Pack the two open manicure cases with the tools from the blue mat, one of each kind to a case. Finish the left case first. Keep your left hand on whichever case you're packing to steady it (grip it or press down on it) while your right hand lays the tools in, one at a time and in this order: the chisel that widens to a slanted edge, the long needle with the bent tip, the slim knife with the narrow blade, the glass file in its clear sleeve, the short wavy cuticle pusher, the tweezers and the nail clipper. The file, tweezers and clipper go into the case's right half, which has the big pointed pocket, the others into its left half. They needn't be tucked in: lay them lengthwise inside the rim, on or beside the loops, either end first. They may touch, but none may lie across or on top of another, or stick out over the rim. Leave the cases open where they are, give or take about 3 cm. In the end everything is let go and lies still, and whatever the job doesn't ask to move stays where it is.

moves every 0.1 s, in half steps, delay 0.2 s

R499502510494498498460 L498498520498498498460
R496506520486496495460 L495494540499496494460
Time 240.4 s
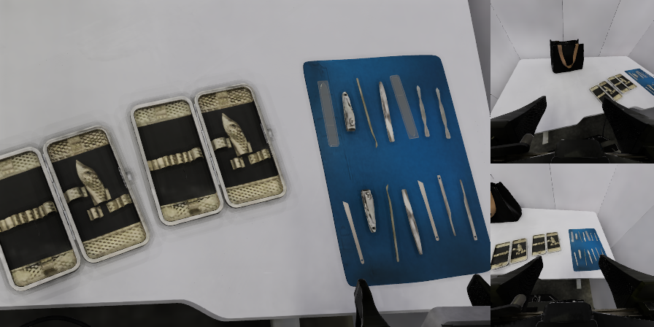C567 R575655280496552585599493508101 L431650269515548587599493487101

R495510532479494492460 L491494565497492492460
R493512542475492490460 L487496585497490490460
R492508544477492490462 L484500591497488488460
R494510546477490488478 L484506593497488488461
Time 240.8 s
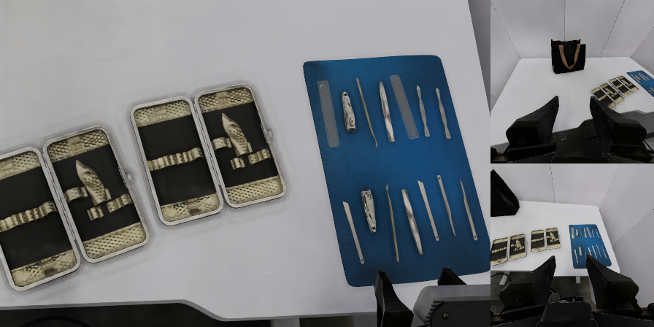C567 R574657283497560580599492511046 L430649275513550586599491489048

R492512547477490490493 L482512591497486488477
R492514547477490490500 L481516589497486488494
R498520548475492490500 L493524586497492490500
R502526550475494490500 L507532585497498492500
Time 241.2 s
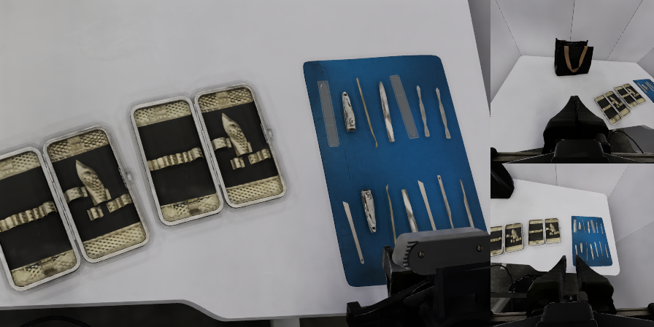C567 R573661289496573568598489518017 L427651289510552585599486497000

R502528548477494492500 L516534578497502492500
R504532547476496494500 L535536563497510494500
R510536545474500494500 L554538551498518496500
R514540543474502494500 L567540544498522496500
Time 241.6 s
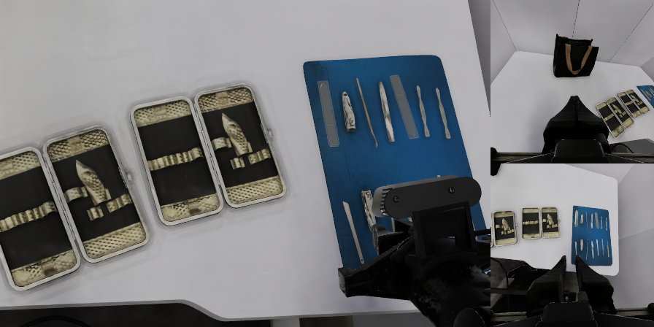C567 R573667296499583555596486523016 L428656301512554583598480498000

R519546542474502496500 L573542534496524496500
R521550540474504496500 L574542528496524498500
R523552538474502496500 L574542522498524498500
R523556534474502498500 L577544514498524500500
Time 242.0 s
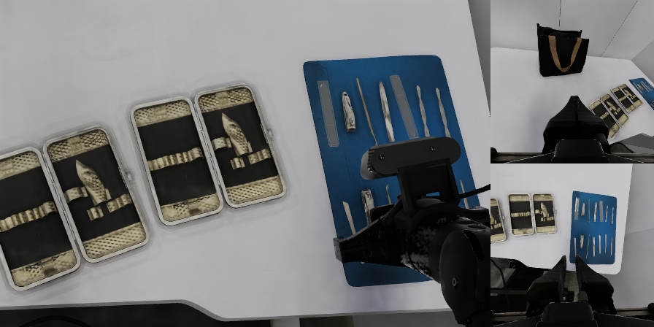C567 R575675301502592540596488524016 L438663308524557579597478487000

R526562530472502500500 L580544507498524500500
R524564526472502500500 L580544501498522500500
R522568520472502502500 L579544493498522502500
R521572516474500502500 L579546487500522502500
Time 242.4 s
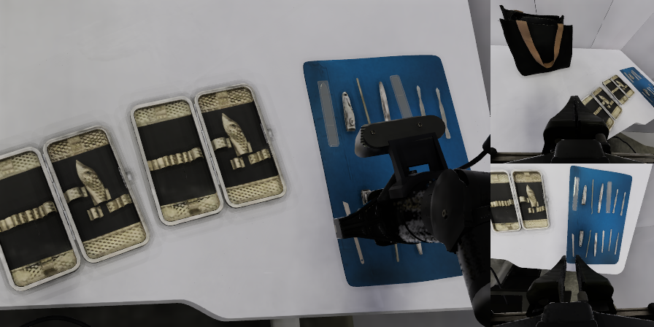C567 R579685305503597523596491525016 L451670310535558573594478474000

R519574514474500504500 L578544484500522504500
R513558511480498502500 L574546478500522504500
R509540511486498503500 L570546474502522504500
R505528508492500503500 L569548470502522504500
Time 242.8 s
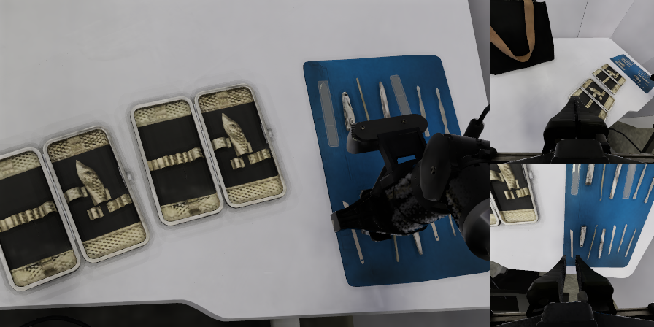C567 R582698306502600505597497526016 L464678307544561566589478461000

R503516506 L565550465502522504500
R501508506 L563550461502522504500
R501502506 L560550459504522504500
R501502506 L552548460503520506500
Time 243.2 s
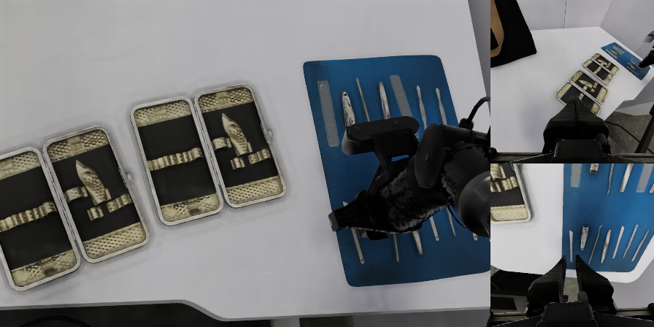C567 R583702306501600500596499526016 L474686302550563560584480450000

R501502506 L541544463505518506500
R501502506 L531538468504514504500
R502500504 L524534474504512504500
L520528480504508502500
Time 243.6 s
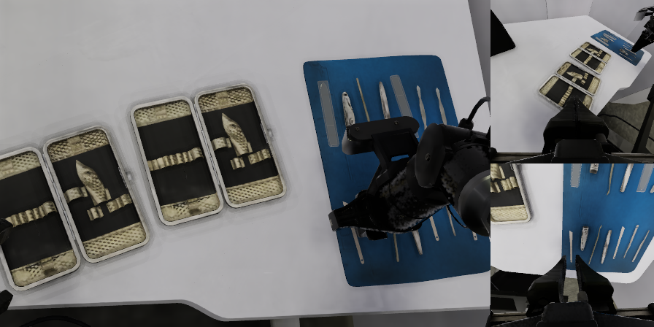C567 R583702306501600499596500526016 L482694296554564555579484440000

L516522481504508502500
L511516487
L507514489
L507516489502504500500
